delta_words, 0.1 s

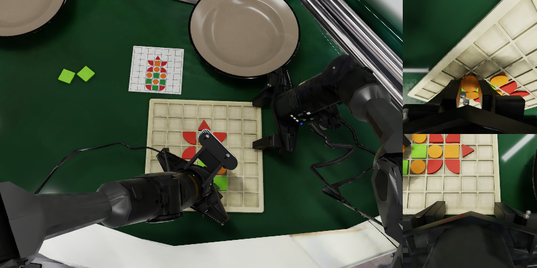R 157 844 356, -50 86 1, 2 0 100, 76. L 50 843 235, 35 87 34, -68 -1 73, 23. Camera 865, 5 93 36, 100 -5 0

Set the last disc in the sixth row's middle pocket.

R down 17 near 7 tipnear 2 tipright 1 close 1 L left 12 down 9 near 10 tipnear 1 tipleft 2 close 12
